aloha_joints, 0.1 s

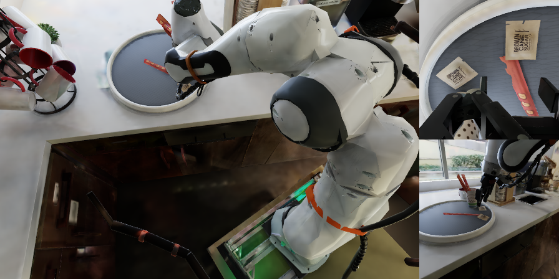R joints -7 20 9 -109 -10 146 7, 699 17 107, 28 -1 -96, -2 100 -2, 62. Camera 115 271 817, 35 -22 -91, -55 -84 -1
[-0.114, 0.352, 0.153, -1.903, -0.174, 2.544, 0.121, 0.70]

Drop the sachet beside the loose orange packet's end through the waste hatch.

[-0.115, 0.346, 0.174, -1.905, -0.143, 2.503, 0.099, 0.71]
